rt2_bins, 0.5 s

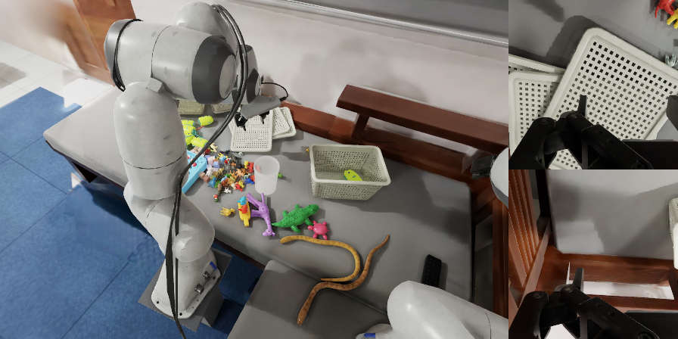R 347 -361 374, 46 -1 -89, -1 100 -1, 88. L 555 332 134, 14 -6 -99, -72 68 -14, 77. Camera -200 5 859, 58 25 -77, 39 -92 0

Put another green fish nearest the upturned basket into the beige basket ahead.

0 128 128 128 128 128 128 0 137 185 117 140 126 125 14
